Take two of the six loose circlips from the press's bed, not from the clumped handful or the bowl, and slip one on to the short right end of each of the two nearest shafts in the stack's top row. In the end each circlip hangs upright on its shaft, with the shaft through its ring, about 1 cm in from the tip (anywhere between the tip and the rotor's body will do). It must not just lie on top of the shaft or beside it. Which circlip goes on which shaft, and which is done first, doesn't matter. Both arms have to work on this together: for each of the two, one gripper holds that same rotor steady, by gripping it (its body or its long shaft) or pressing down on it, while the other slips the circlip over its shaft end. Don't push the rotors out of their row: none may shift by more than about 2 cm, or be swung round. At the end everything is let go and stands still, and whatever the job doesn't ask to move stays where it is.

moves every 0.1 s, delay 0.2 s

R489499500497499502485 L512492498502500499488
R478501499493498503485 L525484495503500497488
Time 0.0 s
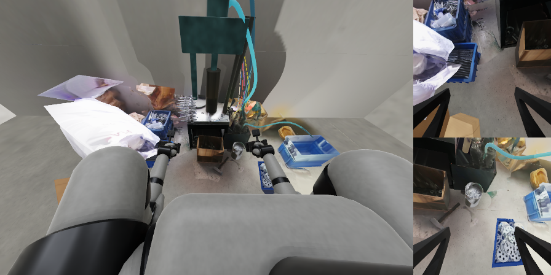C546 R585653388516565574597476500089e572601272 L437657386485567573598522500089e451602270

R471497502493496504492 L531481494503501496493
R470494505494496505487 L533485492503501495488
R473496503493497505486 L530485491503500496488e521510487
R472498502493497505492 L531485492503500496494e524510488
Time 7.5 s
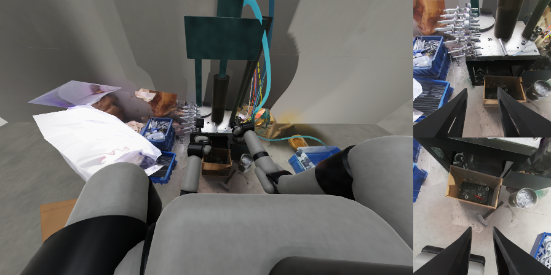C546 R548652386491590543598500521029e564594288 L494625375500551586600501500041e480612254

B518507500
B518507500
B518507500
B518507500
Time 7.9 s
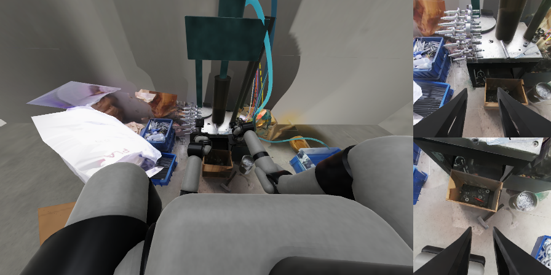C546 R548653384491590543598500521029e564595286 L494625373500551586600501500041e481612252

B518507500
B518507500
B518507500
B518507500
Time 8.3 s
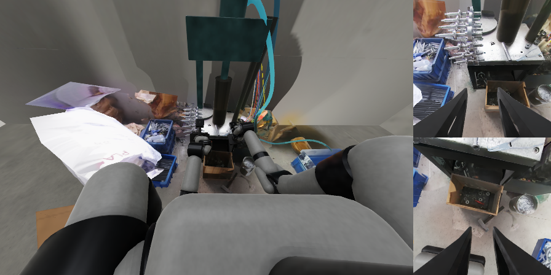C547 R547653383491590543598500521029e563595285 L492625372500551586600501500041e479612251

B518507500
B518507500
B518507500
B518507500
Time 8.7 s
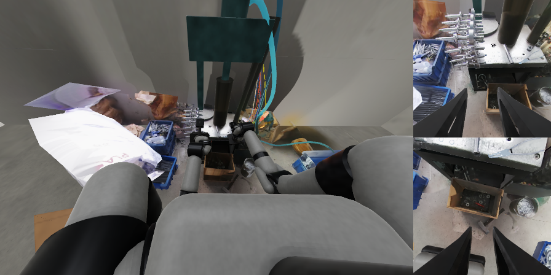C546 R548650388491590543597500522029e565592290 L494622377499551586600501501041e483609255

B518507500
B518507500
B518507500
B518507500
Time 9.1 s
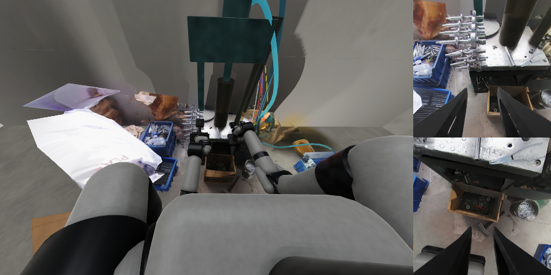C546 R549650388491590543598500521029e565592289 L495622377500551586600501500041e482609256

B518507500
B518507500
B518507500
B518507500
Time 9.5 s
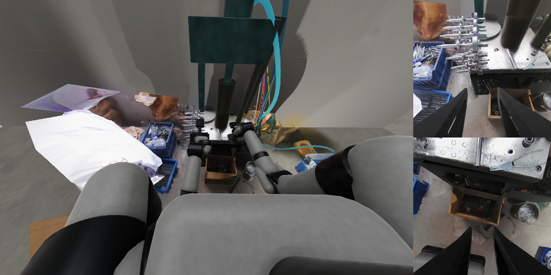C546 R550650387491590543598500520029e566592289 L496622377501551586600501499041e482609256

B518507500
B518507500
B518507500
B518507500
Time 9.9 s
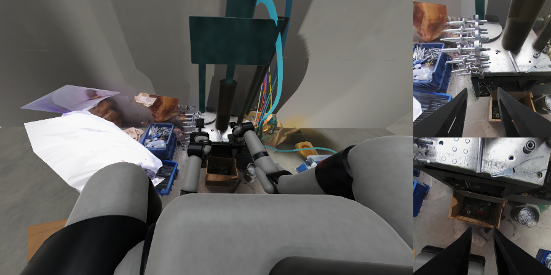C547 R548654385491590543598500521029e564596287 L494626374500551586600501500041e481613253

B518507500
B518507500
B518507500
B518507501
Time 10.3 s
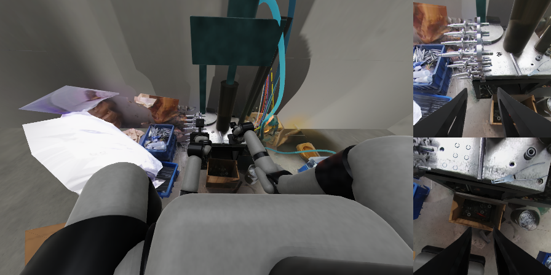C546 R548650386491590543598500520029e563592288 L494623375501551586600501499041e480610254

B518507501
B518507500
B519507500
B519507500
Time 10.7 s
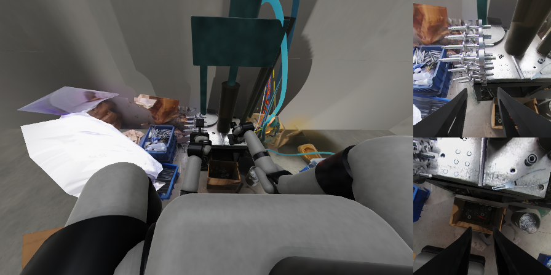C546 R551652387491590543598500520029e566594289 L497624377501551586600501499041e483611256

B518507500
B518507500
B518507500
B518507500
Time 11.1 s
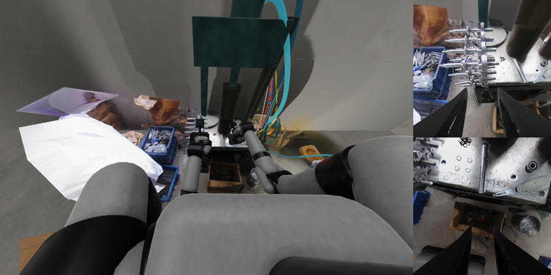C547 R548654384491590543597500522029e565596287 L494626373499551586600501501041e483613252

B518507500
B518507500
B518507500
B518507500
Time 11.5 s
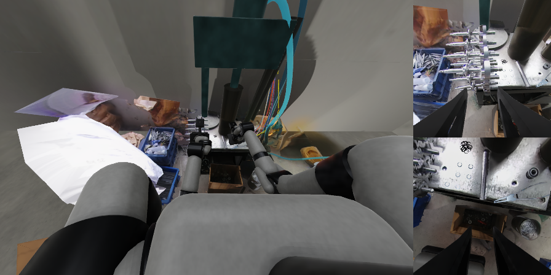C546 R546653386491590543598500522029e563595288 L492625375499551586600501500041e480612254

B518507500
B518507500
B518507500
B518507500
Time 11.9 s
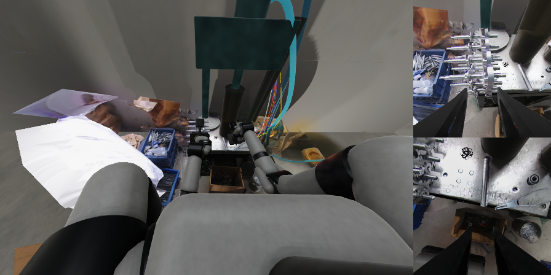C547 R547650383491590543598500521029e563592285 L493622372500551586600501500041e480609251

B518507500
B514505500
B509503500
hold
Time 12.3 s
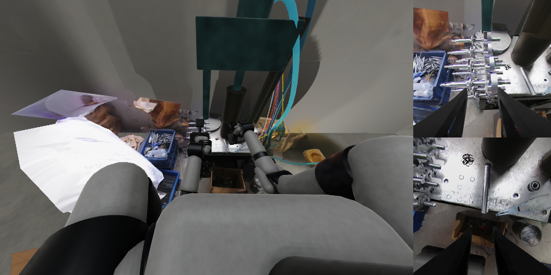C546 R548652386491590543598500520029e564594287 L494624375500551586600501499041e480611254

hold
hold
hold
R494509511 L503502504
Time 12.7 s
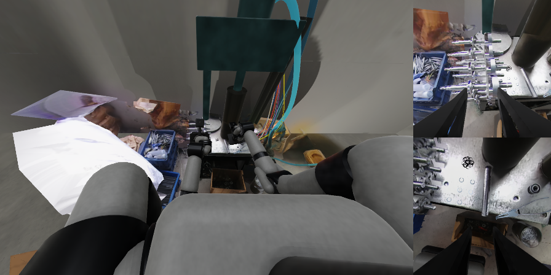C546 R548653386491590543598500522029e565594289 L494625375499551586600501500041e482612254

R494509511e493490513 L503502504e498499504
R489511517499499501500 L505503507
R490509520 L505500509
R486513523500498500500 L506503510501499500500
R484517525 L506503511
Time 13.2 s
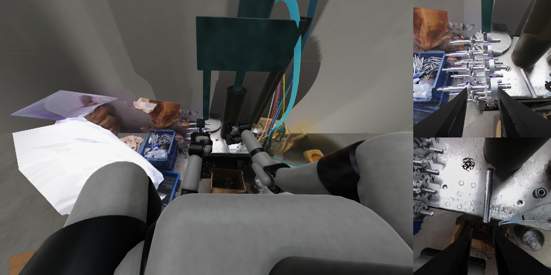C546 R546658390491590542598500522029e561589294 L495626376499551586600501500041e482612255

R483514522 L506503510
R477513520504496502500 L506506510
R477512514502496502500 L504508506
R488515503497499501500e481520503 L501506503
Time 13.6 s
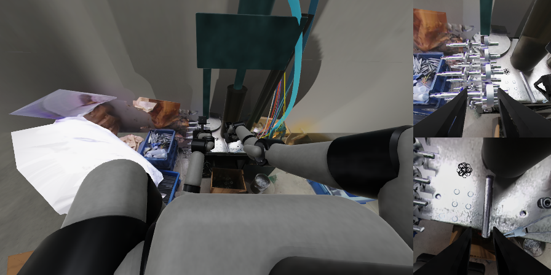C546 R545662397492590543598498521029e551576304 L498625378500550586600500500041e483613257

R495520504500499501500e485524501 L503506505
R490512510502498501500 L502507505
R489509507499499501500 L503505503e512526510
R495514504498500500500 L502505503e516527509
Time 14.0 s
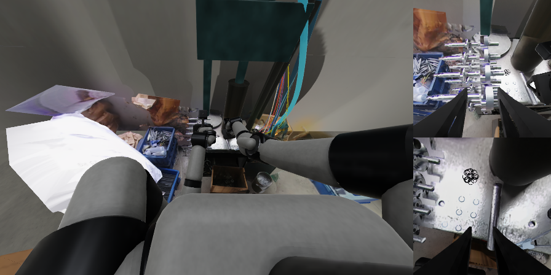C547 R540658399490589544597499524029e544572305 L498617379500550586600500500041e483611260

R497510507499499500500 L504505503
R494519505 L504510502500500499500
R494523504500499500500 L502509503
R495519503499499500500 L502507503e515525510
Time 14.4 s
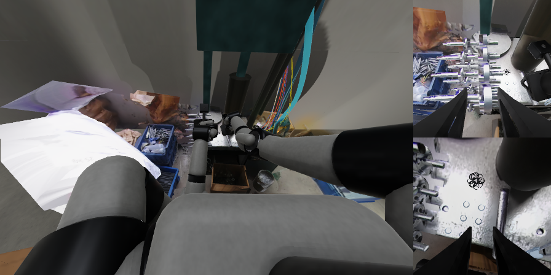C547 R538654405489590543597500524029e543573309 L499613383499551586600500501041e488613267

R496518502 L500507502e518525509
R496516504 L503507502
R495517503 L502510501
R496515501 L502507502
